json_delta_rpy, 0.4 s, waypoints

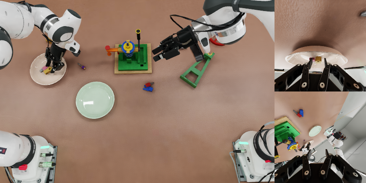R 352 -55 283, -29 86 -41, -82 0 57, 60. L 433 499 22, -43 56 -71, -79 -61 0, 49. Camera -66 13 1039, 33 1 -94, -2 -100 -2

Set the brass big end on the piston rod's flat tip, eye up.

{"right": {"position": {"x": 0.2, "y": 0.1, "z": 0.1}, "grip": 0.67}, "left": {"position": {"x": 1.0, "y": -1.5, "z": -0.3}, "rotation": {"roll": 0.3, "pitch": -0.1, "yaw": -0.2}}}
